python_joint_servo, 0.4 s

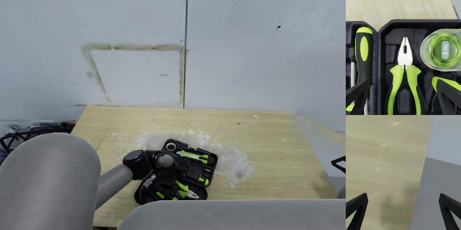R joints 39 50 53 -113 19 45 -53, 360 -536 147, 57 9 -82, 17 -99 1, 89. L joints 5 49 -38 -128 -38 14 -72, 318 37 72, -17 -42 -89, -91 41 -2, 84. Torso joints 720. Base. Camera 65 59 699, 69 1 -72, 0 -100 -2
right.servo_j([0.681, 0.875, 0.932, -1.979, 0.339, 0.789, -0.925])
right.gripper.move(0.089)
left.servo_j([0.094, 0.863, -0.659, -2.228, -0.662, 0.249, -1.258])
left.gripper.move(0.084)
torso.move(0.720)
base.move(0.000, 0.000, 0.000)

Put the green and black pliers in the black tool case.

left.servo_j([-0.015, 0.860, -0.744, -2.361, -0.768, 0.458, -1.398])
left.gripper.move(0.089)
